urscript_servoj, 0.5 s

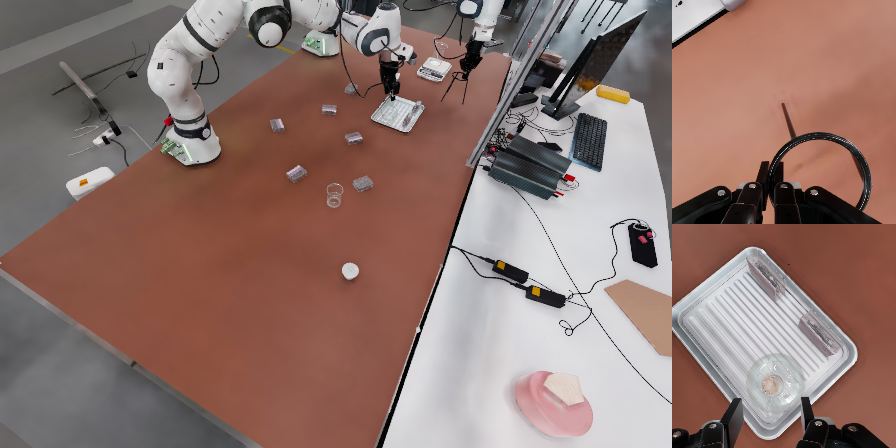R joints 37 50 16 -70 -16 134 7, 545 86 134, 18 19 -96, 75 -66 0, 52. L joints 0 58 -12 -51 9 112 24, 801 449 137, 7 -6 -100, -54 -84 1, 8. Camera 860 -1152 860, -22 55 -81, 89 46 7
servoj([0.6485, 0.8722, 0.2803, -1.2284, -0.2839, 2.3437, 0.1277]) # right
rq_move(108) # right
servoj([0.0068, 1.0071, -0.2119, -0.8943, 0.1534, 1.9619, 0.4195]) # left
rq_move(231) # left

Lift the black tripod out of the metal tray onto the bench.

servoj([0.6646, 0.9359, 0.2709, -1.1680, -0.2860, 2.3608, 0.1311]) # right
rq_move(106) # right
servoj([0.0065, 1.0285, -0.2072, -0.9158, 0.1588, 2.0236, 0.4145]) # left
rq_move(255) # left
